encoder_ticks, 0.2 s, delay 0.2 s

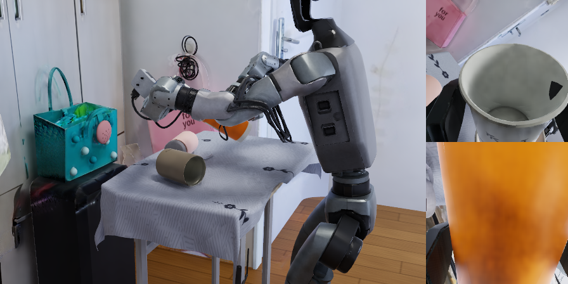R joints -59 -49 31 -17 -82 -57 13, 269 8 131, 25 74 -62, -71 58 40, 71. L joints -69 36 3 44 -44 69 -70, 370 71 210, 26 -96 8, -58 -9 81, 60. Camera -270 1193 431, 41 -87 -27, -90 -43 1
1379,1491,2404,1858,1118,1403,2197,71,1263,2457,2080,2545,1546,2829,1253,60

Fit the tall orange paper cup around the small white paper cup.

1382,1491,2402,1858,1118,1403,2197,69,1435,2379,2181,2275,1462,2883,1414,59
